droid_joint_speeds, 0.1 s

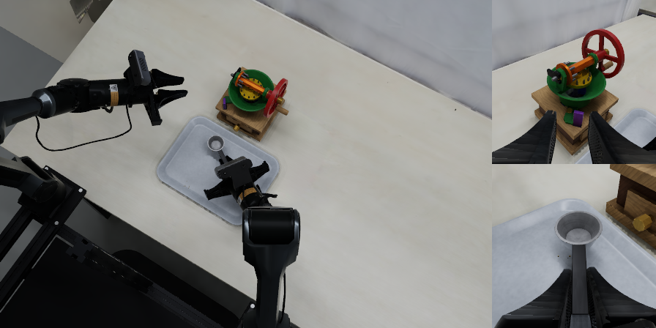R joints 32 119 -33 -31 -53 7, 292 -8 40, 42 76 -50, 86 -51 -4, 11. L joints -8 81 -30 64 -36 -44, 341 143 209, 70 -61 -37, -65 -76 0, 25. Camera -31 -272 1307, 26 17 -95, 54 -84 0

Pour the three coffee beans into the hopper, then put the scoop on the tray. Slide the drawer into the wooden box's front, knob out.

[-0.03, 0.11, -0.01, -0.02, -0.07, -0.06, 1.00, 0.00, 0.00, 0.00, 0.00, 0.00, 0.00, 0.74]
